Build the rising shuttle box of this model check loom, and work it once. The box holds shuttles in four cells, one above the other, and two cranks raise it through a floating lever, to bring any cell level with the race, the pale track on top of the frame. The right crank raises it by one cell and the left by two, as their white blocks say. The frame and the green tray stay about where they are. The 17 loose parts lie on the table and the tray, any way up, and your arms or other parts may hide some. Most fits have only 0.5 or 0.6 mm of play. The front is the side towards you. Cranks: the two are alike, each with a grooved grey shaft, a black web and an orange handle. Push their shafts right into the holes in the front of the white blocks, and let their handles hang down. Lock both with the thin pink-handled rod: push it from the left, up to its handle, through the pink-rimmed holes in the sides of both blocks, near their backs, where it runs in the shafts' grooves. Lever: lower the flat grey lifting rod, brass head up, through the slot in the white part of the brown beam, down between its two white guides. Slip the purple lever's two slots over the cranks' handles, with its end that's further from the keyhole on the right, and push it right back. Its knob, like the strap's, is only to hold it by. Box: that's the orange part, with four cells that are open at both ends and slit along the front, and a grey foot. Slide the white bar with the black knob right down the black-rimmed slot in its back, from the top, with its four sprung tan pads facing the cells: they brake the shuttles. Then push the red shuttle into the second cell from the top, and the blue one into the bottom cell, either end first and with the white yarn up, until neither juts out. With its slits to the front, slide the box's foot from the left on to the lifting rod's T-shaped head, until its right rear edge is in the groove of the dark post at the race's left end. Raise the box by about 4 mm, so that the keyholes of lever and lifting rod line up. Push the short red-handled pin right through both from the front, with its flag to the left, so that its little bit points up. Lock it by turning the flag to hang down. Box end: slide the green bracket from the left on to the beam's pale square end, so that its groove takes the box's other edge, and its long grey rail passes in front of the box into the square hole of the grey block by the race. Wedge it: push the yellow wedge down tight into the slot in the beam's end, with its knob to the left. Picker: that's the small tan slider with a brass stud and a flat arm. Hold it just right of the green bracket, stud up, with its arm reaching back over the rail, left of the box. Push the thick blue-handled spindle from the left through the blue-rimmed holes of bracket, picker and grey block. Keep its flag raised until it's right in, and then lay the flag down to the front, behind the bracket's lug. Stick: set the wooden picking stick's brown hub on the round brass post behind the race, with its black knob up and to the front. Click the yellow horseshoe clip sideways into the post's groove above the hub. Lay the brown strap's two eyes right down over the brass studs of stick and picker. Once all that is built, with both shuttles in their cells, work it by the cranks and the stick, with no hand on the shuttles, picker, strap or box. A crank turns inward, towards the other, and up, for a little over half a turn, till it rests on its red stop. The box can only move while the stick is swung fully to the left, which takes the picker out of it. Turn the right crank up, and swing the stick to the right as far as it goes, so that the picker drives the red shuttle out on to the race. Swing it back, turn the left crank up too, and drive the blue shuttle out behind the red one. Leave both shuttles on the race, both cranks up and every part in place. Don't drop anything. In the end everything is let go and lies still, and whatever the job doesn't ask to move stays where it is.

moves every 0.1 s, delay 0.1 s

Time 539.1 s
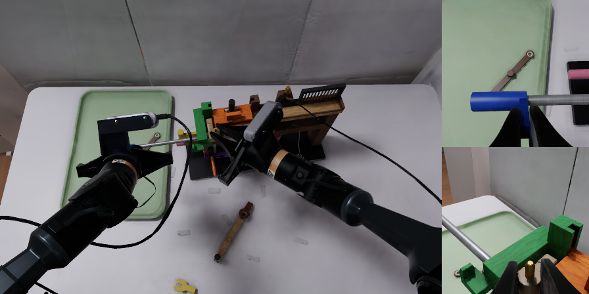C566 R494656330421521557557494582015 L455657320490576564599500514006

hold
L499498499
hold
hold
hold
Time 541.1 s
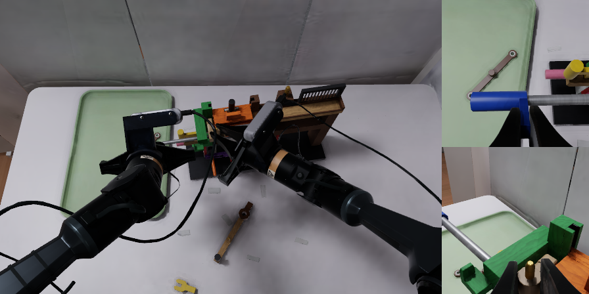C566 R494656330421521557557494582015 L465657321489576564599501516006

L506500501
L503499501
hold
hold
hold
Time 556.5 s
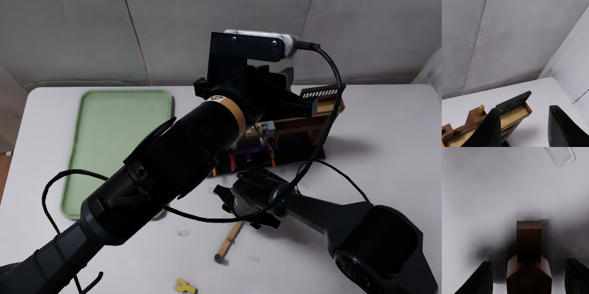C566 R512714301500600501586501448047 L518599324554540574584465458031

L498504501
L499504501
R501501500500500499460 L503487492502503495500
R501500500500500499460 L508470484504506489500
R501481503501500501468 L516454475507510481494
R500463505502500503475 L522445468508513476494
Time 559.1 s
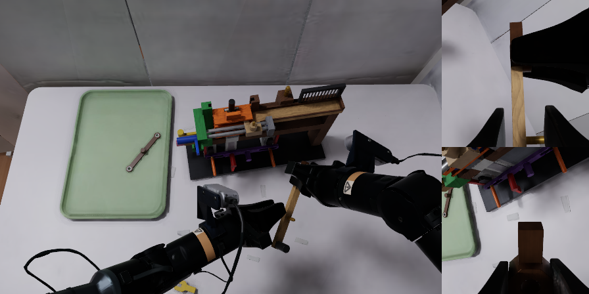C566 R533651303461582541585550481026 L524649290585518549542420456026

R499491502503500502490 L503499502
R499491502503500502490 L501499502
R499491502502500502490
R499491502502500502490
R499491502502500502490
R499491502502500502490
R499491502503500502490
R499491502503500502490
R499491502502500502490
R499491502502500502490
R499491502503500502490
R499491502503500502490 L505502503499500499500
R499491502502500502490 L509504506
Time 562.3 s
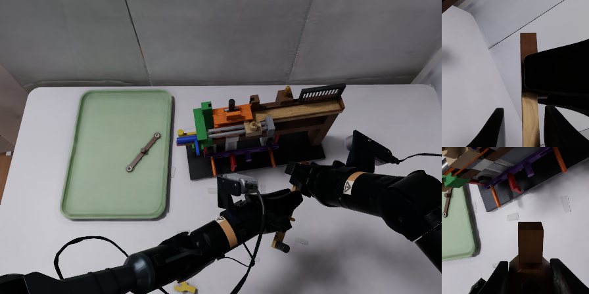C566 R533651303461582541585550481026 L532652296585516550539418459026

R499491502502500502490 L503500493
R499491502502500502490 L502500495
R499491502503500502490 L501500498
R499491502503500502490 L500500499500500501500
R499491502502500502490
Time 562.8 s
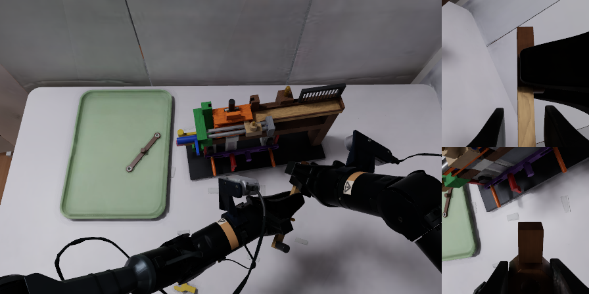C566 R533651303461582541585550481026 L532652295585515550539417460026

R499491502502500502490
R499491502503500502490
R499491502503500502490
R499491502502500502490
R499491502502500502490
R499491502503500502490
R499491502503500502490
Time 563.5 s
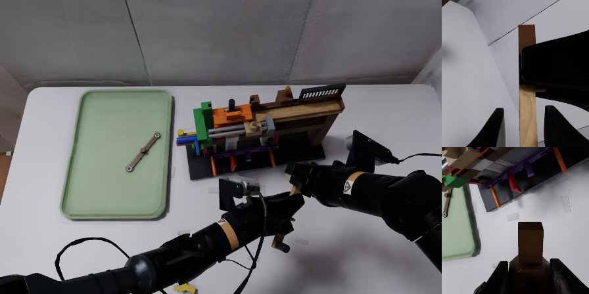C566 R533651303461582541585550481026 L532653295585516550539417460026

R499491502502500502490
R499491502502500502490
R499491502503500502490
R499491502503500502490
R499491502502500502490
R499491502502500502490 L500500500500500500475
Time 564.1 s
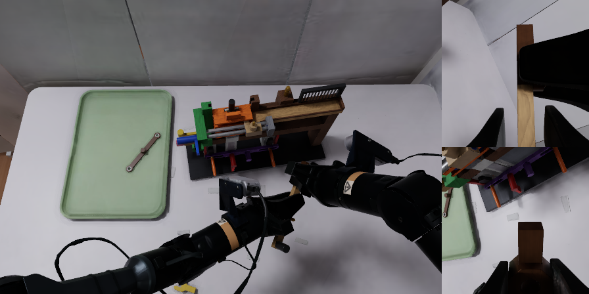C566 R533651303461582541585550481026 L532652295585516550539418459026

R499491502503500502490 L500500500500500500475
R499491502503500502490 L500500500501500500489
R499491502502500502490 L500500500500500500492
R499491502502500502490 L500500500500500500491
R499491502503500502490 L500500500500500500491
R499491502503500502490
R499491502502500502490
R499491502502500502490
R499491502503500502490
R499491502503500502490
R499491502502500502490
R499491502502500502490
R499491502502500502490
R499491502503500502490
R499491502503500502490
R499492502502500502490
R499492502502500502490
R499492502502500502490
R500495501503500502490
R500499501503500502490
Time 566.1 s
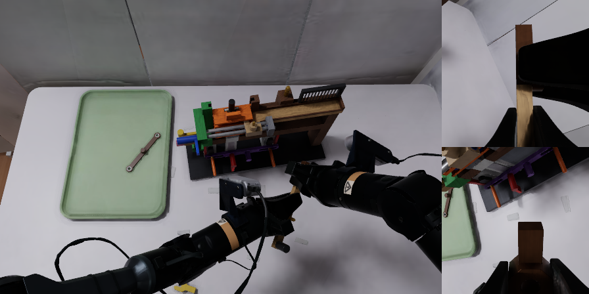C566 R534651303461582541585550481026 L532652295585516550539418459010

R500499501502500502526
R500498501502500501526
R500498501502500501520
hold
hold
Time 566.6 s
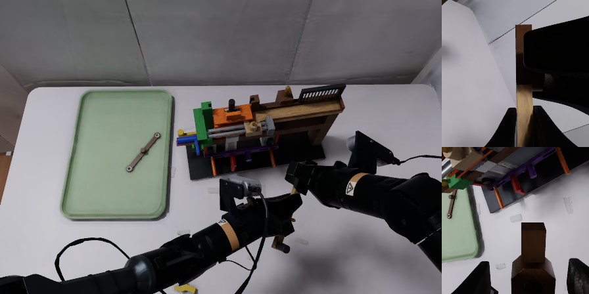C566 R534650303459581542584552482050 L532653295585517549540418459010

hold
hold
R505492495
R509483490
R512476486
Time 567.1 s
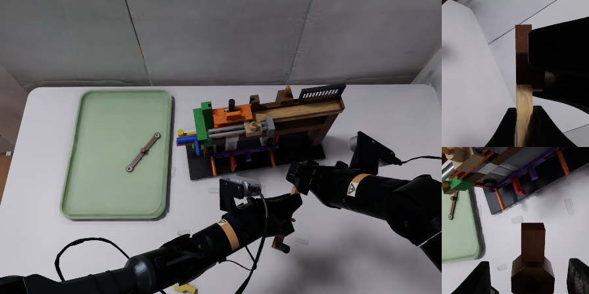C566 R534649302459580543583552482050 L532653295585517549540418459010

R513472484
R509480489
R504490493
R501497497
R500498499
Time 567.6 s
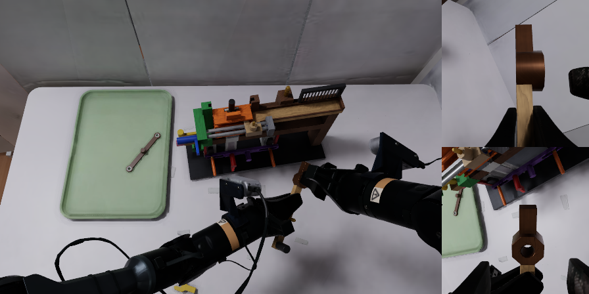C566 R538642299459580543583552482050 L533652295585516549540418459010

R500498499
R500498499
R500498499
R500498499
R500498499
R500498499
R500498499
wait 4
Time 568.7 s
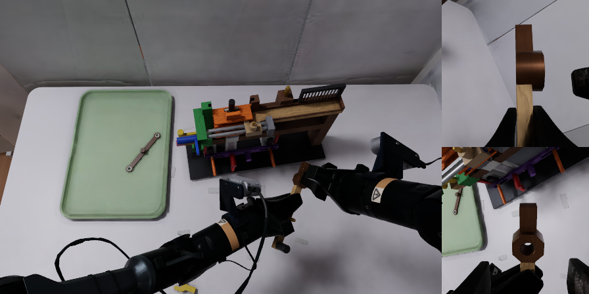C566 R538641298459580543583552482050 L532652295585516549539418459010

hold
R502494512503497500500
R503488524506495500500
R508479537512492500500
R513473544515490500500
R520465549520490498500 L506490510501496496491
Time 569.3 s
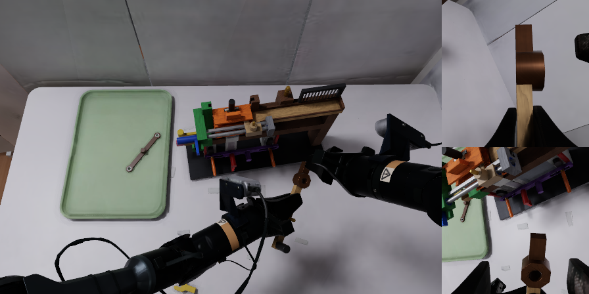C566 R540636306456577547584554491050 L532652295585516549539418459010

R525461550523490497500 L512480520502493492491
R531461549525491495500 L519465539504487487491
R536462548525492494500 L523454551505482483491
R535466542523494493500 L520449560504477481491
R533471536520496493500 L515450564503474479491
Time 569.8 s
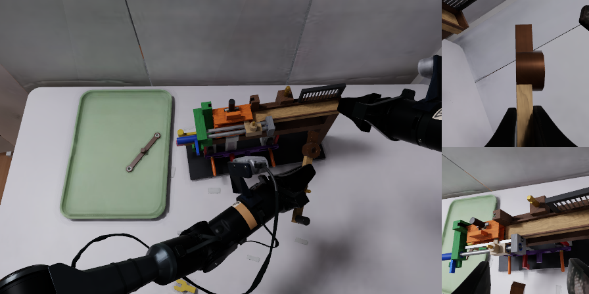C566 R552621326452561563585549518050 L538642309577502563533413463010

R520483522513498495500 L508458562500472479491
R510492512507499498500 L503465559497472480491
R503498505 L498479553493472481491
R501500504 L495490549490473482491
R500500503 L495507540486475484491
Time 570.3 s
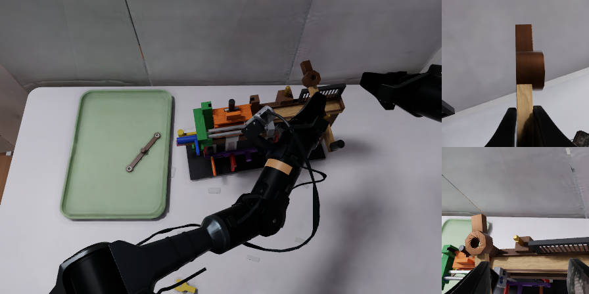C566 R559615333452554569587541528050 L540628335543486589517404476010

R500500503 L496519533483478485491
R501501503 L499530521485485489491
R501501503 L502535512488490493491
R501501503 L505531504493496497491
R501501503 L507525499
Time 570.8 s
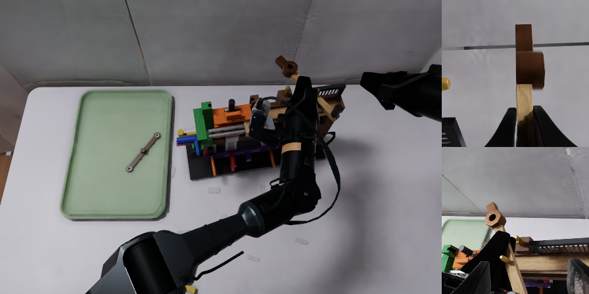C566 R559615333452554569587541528050 L536638348513499599501400499010

R500501503 L508512496
R500501503 L508503496501503500491
R500501503 L508498496502503501491
R500501502 L508497496502503501491
L508497496502503502491
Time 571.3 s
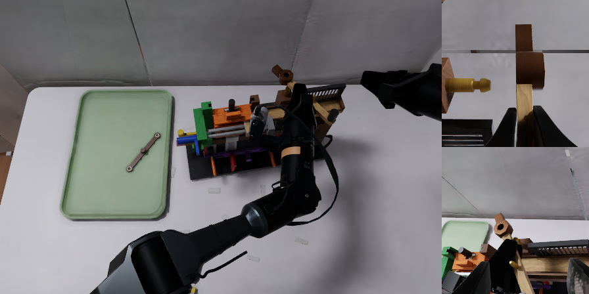C566 R559615333452553570587541528050 L535644348511501599499400501010

L508498496502504502491
L508498496502504502491
L508497496501504501491
L508496496501503501491
L508495496502503501491
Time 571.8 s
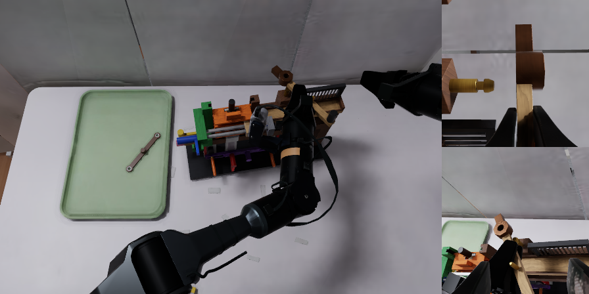C566 R559615334452553570587541528050 L535644348511501599500400501010

L508495496502503501491
L508495496501503501491
L508495496501503501491
L510497495502504501491
L511498493503504501491
L512501493503504501491
L512504493503504501491
L511504494503504502491
L510502495502503502491
L507501497
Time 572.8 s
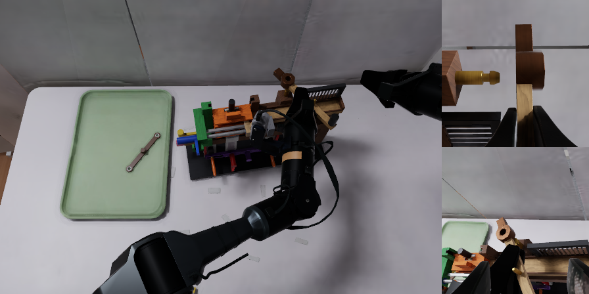C566 R559615334452553570587541528050 L537645347512499599499400499010

L505500499500502501491
L505499499
L505499498
L505498498
L505498499
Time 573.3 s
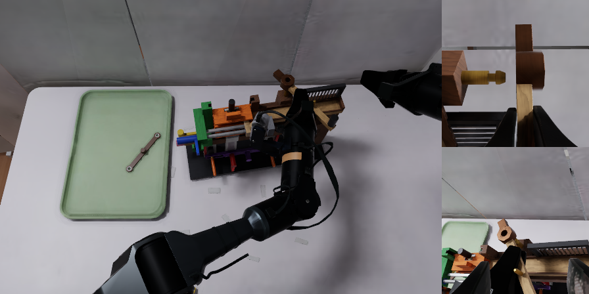C566 R559615334452553570587541528050 L537646347512499599499400499010

L505498498
L505498498
L505498498
L505498499
L505498498
L505498498
L505498499
L505498499
L505498498
L507497498501503502491
L509497498502504502491
L508497498502504502491
L508497498501503502491
L506499498
L504500499500502501491
L504500499
L505500499
L504500499
L504500499
L505500499
L505499499
L505499499
L505499499
L505499499
L505499499
L504499499
L504499499
L503499499
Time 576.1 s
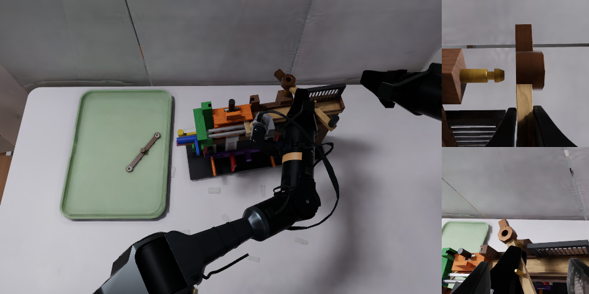C566 R559615334452553570587541528050 L537646347512499599500400499010

L503499499
L503499499
L503499499
L503499499
L503499499
L502499499
L502498499
L501499499
hold
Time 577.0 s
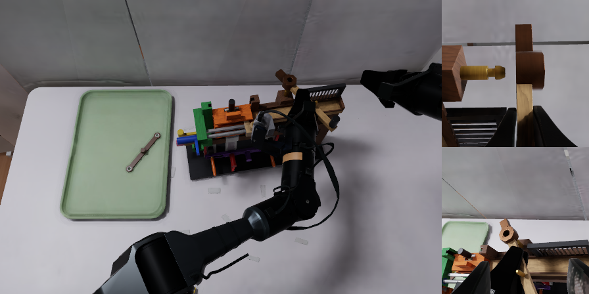C566 R559615334452553570587541528050 L537646347513499599500400499010

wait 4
L501502499
L501506499
L501505499
L501505500
L500505500
L500504500
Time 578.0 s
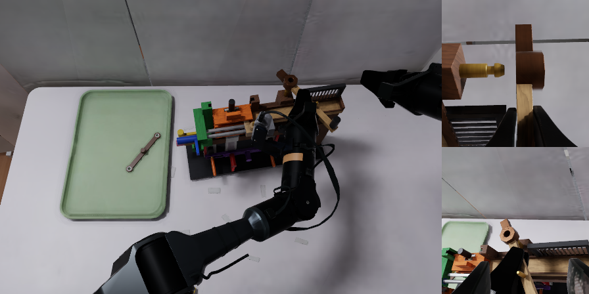C566 R559615334452553570587541528050 L538646347514499599501400498010

L500503500
L500504500
L500504500
L500504500
L500503500
L500504500
L500503500
L500502500
L500502500
L500502500
L500502500
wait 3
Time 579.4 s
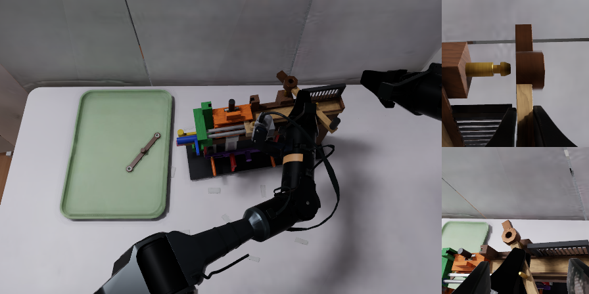C566 R559615334452553570587541528050 L538647347514499599501400499010

hold
hold
L499500500
L498500501
hold
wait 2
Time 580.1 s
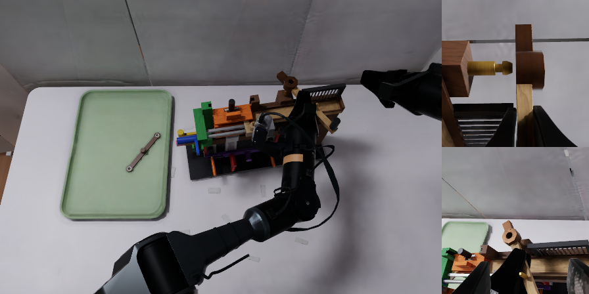C566 R559615334452553570587541528050 L538648347514499599500400499010

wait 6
L498499501
L497498501
L497498501
L498497501
L498496501
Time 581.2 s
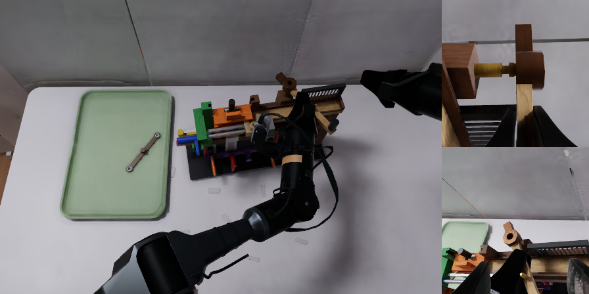C566 R559615334452553570587541528050 L538649347514499599501400499010

L499496500
L499495500
L499496500
L499496500
L499496500
L499496500
L499496500
L499496500
L499497500
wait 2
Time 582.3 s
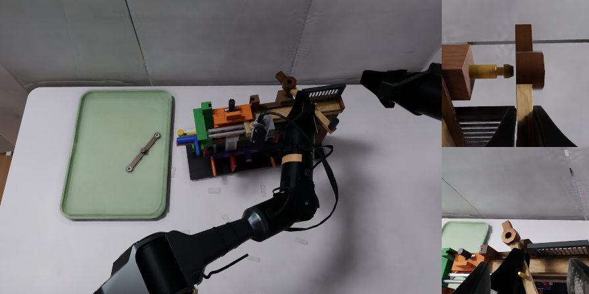C566 R559615334452553570587541528050 L538648347514499599500400499010

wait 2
L500503501
L500505501
L500507500
L501510500
L501509500
L501508500
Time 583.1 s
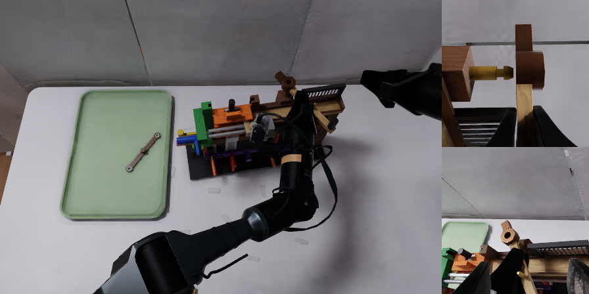C566 R559615334452553570587541528050 L537648347514498599499400498010

L502508500
L502508500
L502507500
L501507500
L501506500
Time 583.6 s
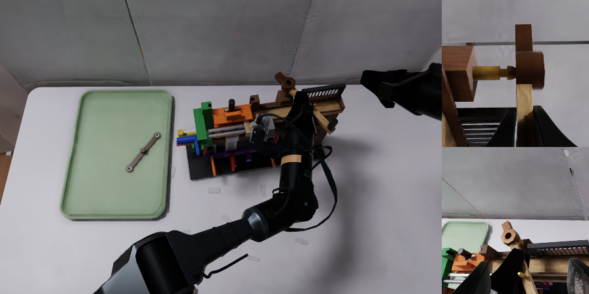C566 R559615334452553570587541528050 L537648347514498599500400498010

L501506500
L502506500
L501506501
L502506500
L502506500
L502506500
L501506501
L502506500
L501505500
L501505500
L501505500
L501504500
L501505500
L501505500
L501504500
L501504500
L501504500
L501505500
L501507500
L502509500
L501508500
L501506500
L500503500
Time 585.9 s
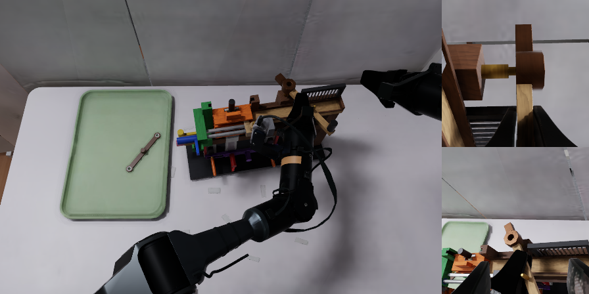C566 R559615334452553570587541528050 L538650347514498599500400498010

L500500500
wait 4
L501504499500500500508
L501507499
L501508499
L501509499
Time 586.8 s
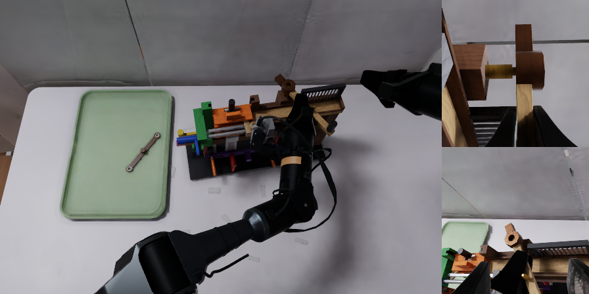C566 R559615334452553570587541528050 L538651347514499599500400499010

L501509499
L501507499
L501505499
L501501499
L500498499
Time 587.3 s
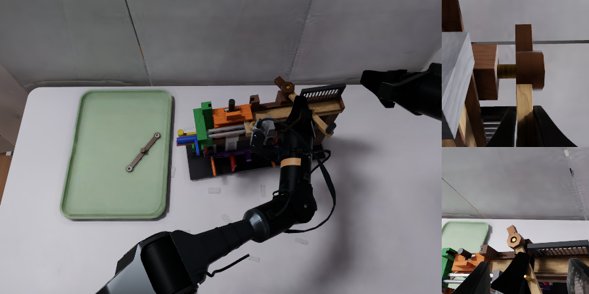C566 R559615334452553570587541528050 L538652347514499599500400499010

L500498499
hold
L501498499
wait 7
L501504499
L501510499500500501500
L501512499
L501513499
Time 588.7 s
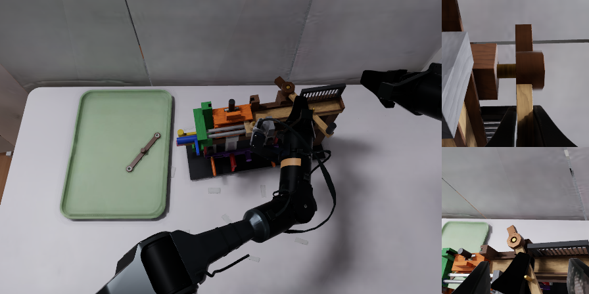C566 R559615334452553570587541528050 L538653347514498599501400498010

L501517499
L501519500
L501518500
L501515499
L500510499
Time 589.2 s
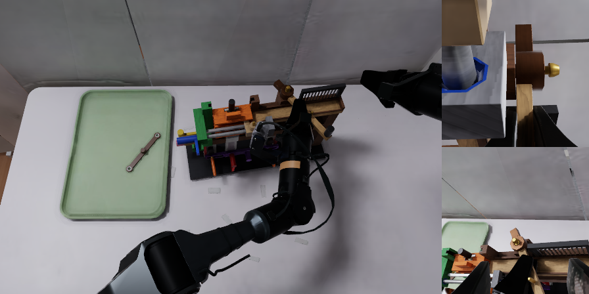C566 R559615334452553570587541528050 L538656347513498599501400498010

L500504499499500499500
L501499499
hold
hold
hold
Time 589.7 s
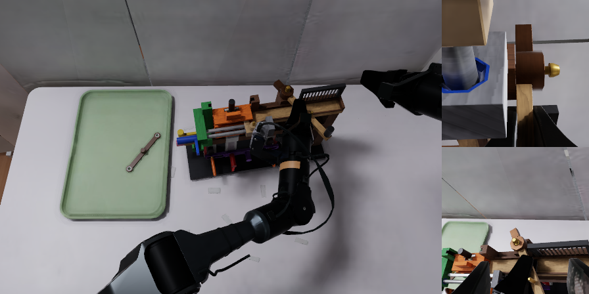C566 R559615334452553570587541528050 L538656347513498599502400498010

hold
hold
hold
hold
hold
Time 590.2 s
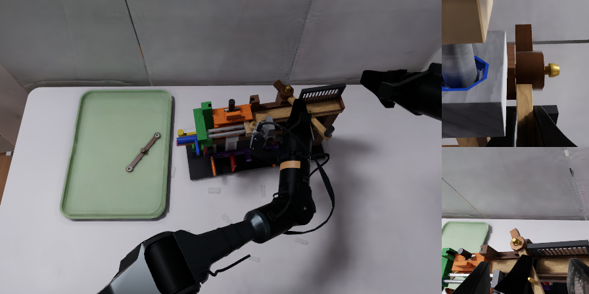C566 R559615334452553570587541528050 L538656347513499599501400499010

L501500499500500499514
L500500499500500500508
hold
L498503502
L497504503
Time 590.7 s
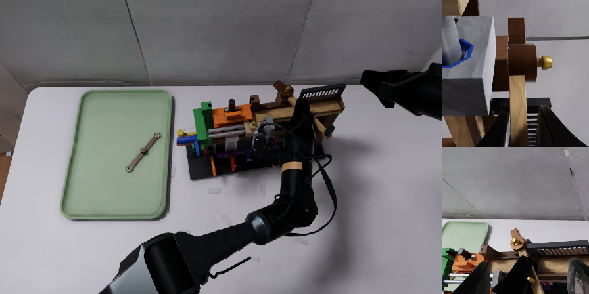C566 R559615334452553570587541528050 L539654346514498599500400498018

L497504503
L497504503
L495504487
L494503470500500500500
L499493453498507503500
L505483443495514506500
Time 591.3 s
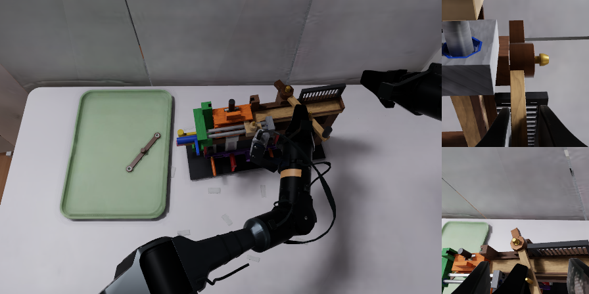C566 R559615334452553570587541528050 L538654340514499599501400499018

L509476446495520512500
L512476452496525516500
L512490465500525523528
L513503474504525527528
L512514479507523530514
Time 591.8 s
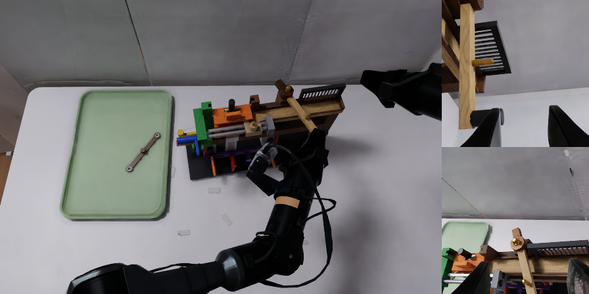C566 R559615334452553570587541528050 L542642319543509590522402499044

L510519482508523531500
L506522484509522531500
L503524485510521530500
L500526485510521530500
L498529484511521530500
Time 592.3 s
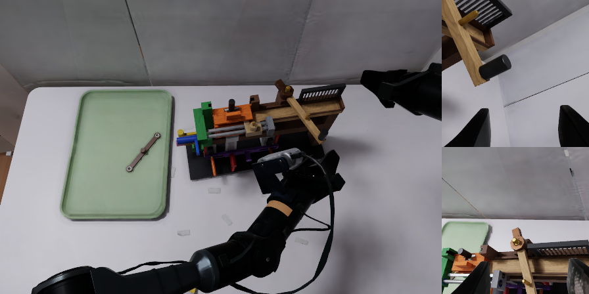C566 R559615334452553570587541528050 L545646312562519576552417478045

L494532483511521530500
L491534483511521530500
L488536482510521530500
L485537481510521530500
L480539481510521529500
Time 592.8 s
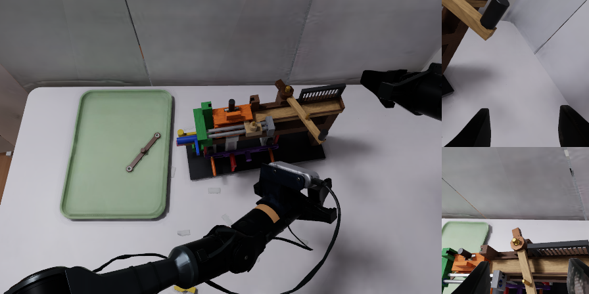C566 R559615334452553570587541528050 L543656304572535559568448449045

L477540481509521529500
L473541480508522529500
L470541480508523529500
L466541479507523529500
L463542478507523529500
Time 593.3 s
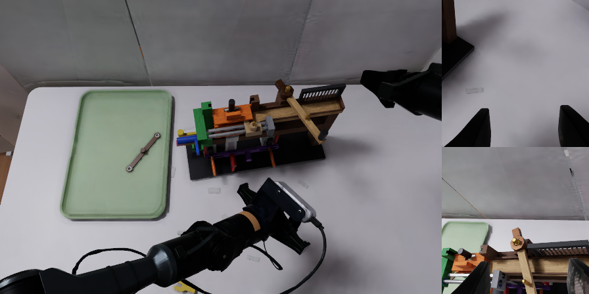C566 R559615334452553570587541528050 L535668295571556542561482423045

L458542476506523529500
L455542475505523529500
L451542474504523529500
L448541473502523529500
L444540470500523529500
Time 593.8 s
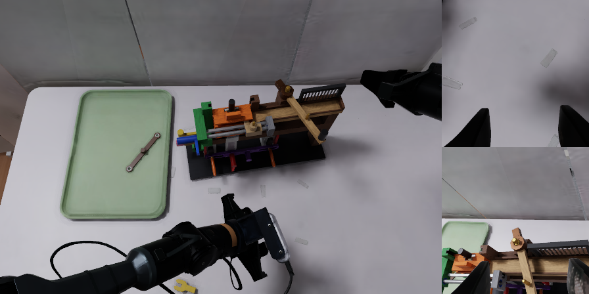C566 R559615334452553570587541528050 L519682284558578526532508406045

L441538468499523529500
L438536464497523529500
L435534463496523530500
L432531464495521530500
L431527466495521530500
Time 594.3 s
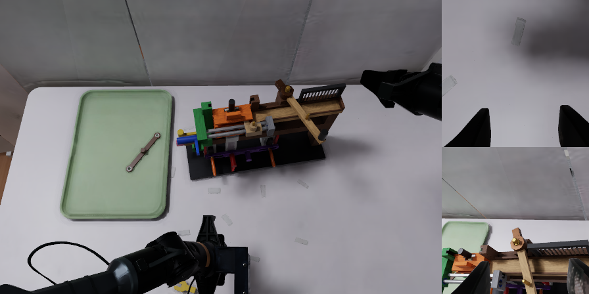C566 R559615334452553570587541528050 L497693270531594510494512401045

L437524472495517527500
L445521477496515524500
L461522485497509517500
L473524491497505511500
L483519494498501507500
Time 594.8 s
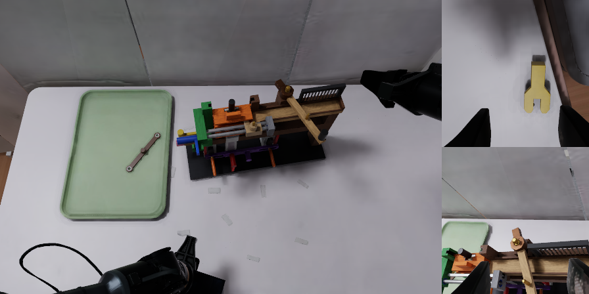C566 R559615334452553570587541528050 L479700261506600502470504405045

L487514496498500505500
L491509498498499504500
L492507498498499504500
L492507498498498504500
L492507498498498504500
L492507498498498504500
L492507498498498504500
L492506498498498503500
L492506498498498503500
